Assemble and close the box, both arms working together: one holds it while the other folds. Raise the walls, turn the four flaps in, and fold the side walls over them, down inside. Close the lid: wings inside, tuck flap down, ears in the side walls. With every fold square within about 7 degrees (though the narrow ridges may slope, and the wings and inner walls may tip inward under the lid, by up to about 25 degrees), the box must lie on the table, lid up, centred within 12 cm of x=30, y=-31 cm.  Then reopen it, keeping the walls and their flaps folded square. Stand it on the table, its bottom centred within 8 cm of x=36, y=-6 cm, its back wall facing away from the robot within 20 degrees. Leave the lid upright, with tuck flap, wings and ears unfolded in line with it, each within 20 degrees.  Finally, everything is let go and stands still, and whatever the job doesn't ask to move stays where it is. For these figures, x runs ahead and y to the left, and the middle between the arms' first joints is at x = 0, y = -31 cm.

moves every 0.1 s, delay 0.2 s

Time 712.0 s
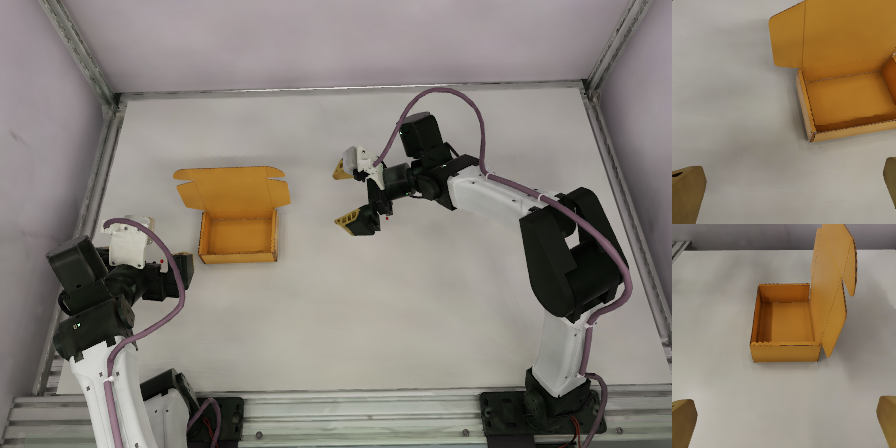C561 R491699371408540497497500600092 L415696344508563577599500490092

L510491498502505499500
L507493499502503500500
L504497499
hold
hold
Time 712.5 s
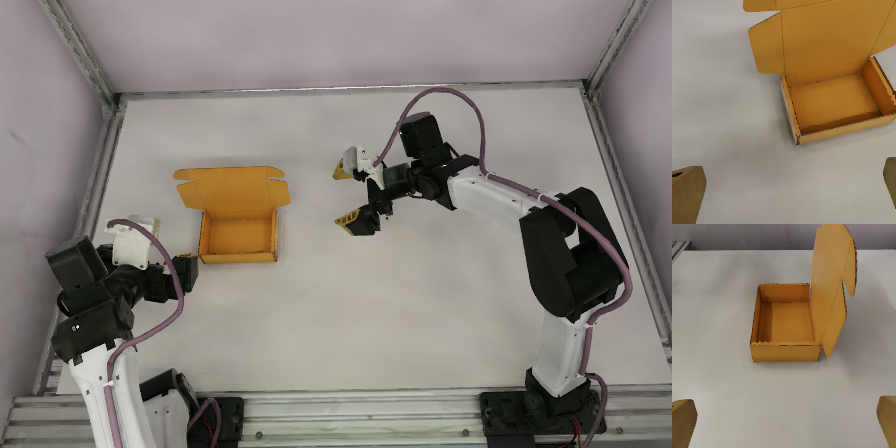C561 R491699371408540497497500600092 L419693343513561578599500483092

hold
hold
hold
hold
hold
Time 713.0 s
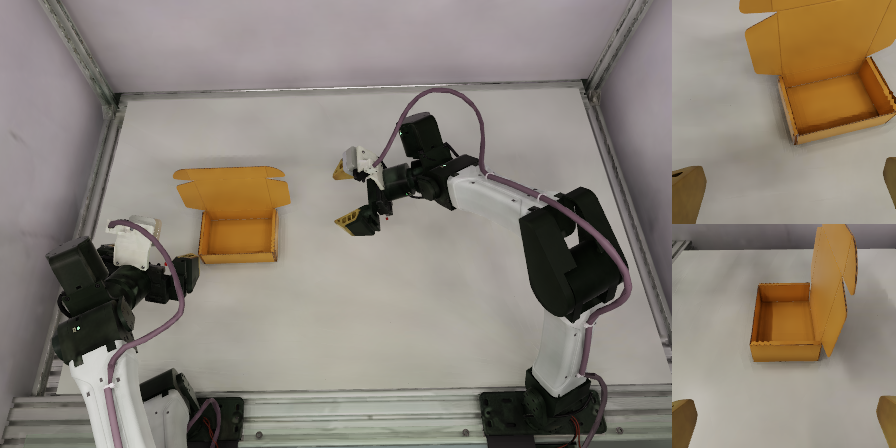C561 R491699371408540497497500600092 L419693343514561578599500483092

hold
hold
hold
hold
hold
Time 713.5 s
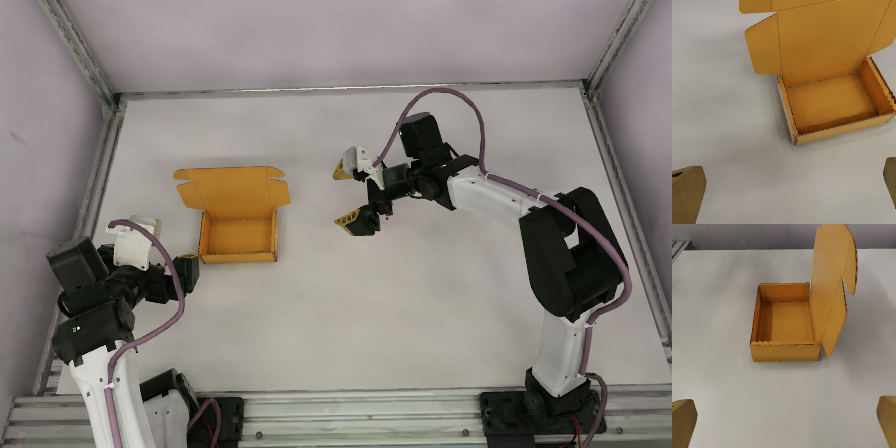C561 R491699371408540497497501600092 L419693343514561578599500483092

hold
hold
hold
hold
hold
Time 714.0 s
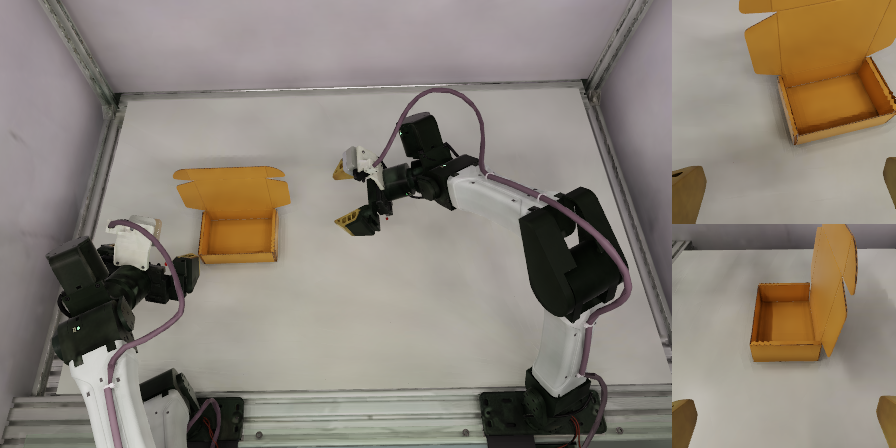C561 R491699371408540497497501600092 L419693343514561578599500483092

done
